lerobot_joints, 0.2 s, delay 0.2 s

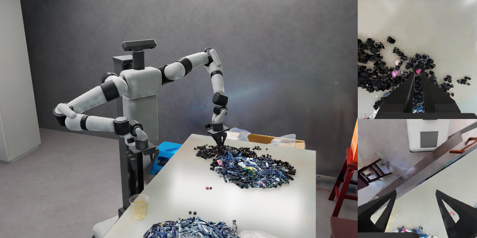R joints -3 73 -7 -141 -24 -49 -91, 346 -176 81, -3 4 -100, 4 100 4, 89. L joints -24 102 -49 -137 -84 -43 -33, 300 329 29, 12 13 -98, 15 98 15, 15. Torso joints 560. Base. Camera 1565 -864 806, -76 55 -34, 59 81 0
{"right_j1.pos": -2.9, "right_j2.pos": 72.7, "right_j3.pos": -7.2, "right_j4.pos": -140.9, "right_j5.pos": -23.7, "right_j6.pos": -49.5, "right_j7.pos": -90.5, "right_grip.pos": 99, "left_j1.pos": -23.6, "left_j2.pos": 102.3, "left_j3.pos": -48.7, "left_j4.pos": -136.8, "left_j5.pos": -83.8, "left_j6.pos": -43.1, "left_j7.pos": -32.8, "left_grip.pos": 17, "t1.pos": 560.0, "forward.pos": 0.0, "left.pos": 0.0, "turn_left.pos": 0.0}

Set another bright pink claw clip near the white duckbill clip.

{"right_j1.pos": -2.9, "right_j2.pos": 72.7, "right_j3.pos": -7.2, "right_j4.pos": -140.9, "right_j5.pos": -23.7, "right_j6.pos": -49.5, "right_j7.pos": -90.5, "right_grip.pos": 99, "left_j1.pos": -23.2, "left_j2.pos": 101.7, "left_j3.pos": -48.7, "left_j4.pos": -136.8, "left_j5.pos": -84.2, "left_j6.pos": -42.8, "left_j7.pos": -32.8, "left_grip.pos": 17, "t1.pos": 560.0, "forward.pos": 0.0, "left.pos": 0.0, "turn_left.pos": 0.0}
